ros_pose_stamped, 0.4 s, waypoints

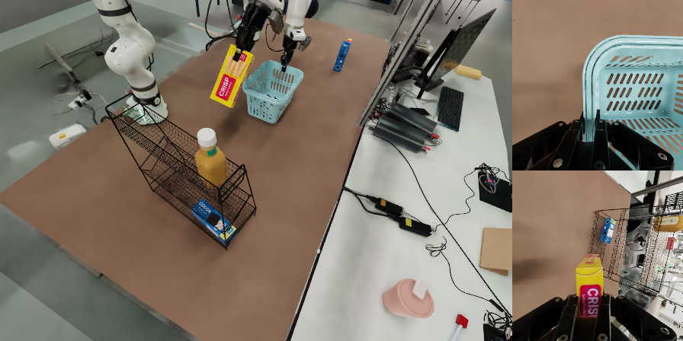R 456 -448 421, -7 -67 -74, 10 -75 66, 28. L 483 16 165, 0 -9 -100, 2 -100 9, 19. Camera 860 -1146 865, -22 54 -81, 88 47 7
right_pose: {position: {x: 0.4559, y: -0.4483, z: 0.4214}, orientation: {x: 0.933, y: 0.033, z: -0.048, w: 0.355}}
right_gripper: {position: 0.0277}
left_pose: {position: {x: 0.4826, y: 0.0159, z: 0.1646}, orientation: {x: 0.999, y: 0.010, z: 0.000, w: 0.045}}
left_gripper: {position: 0.0186}

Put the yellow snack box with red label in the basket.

right_pose: {position: {x: 0.4888, y: -0.3471, z: 0.4195}, orientation: {x: 0.947, y: 0.237, z: -0.027, w: 0.217}}
right_gripper: {position: 0.0000}
left_pose: {position: {x: 0.4826, y: 0.0158, z: 0.1646}, orientation: {x: 0.999, y: 0.010, z: 0.000, w: 0.045}}
left_gripper: {position: 0.0000}
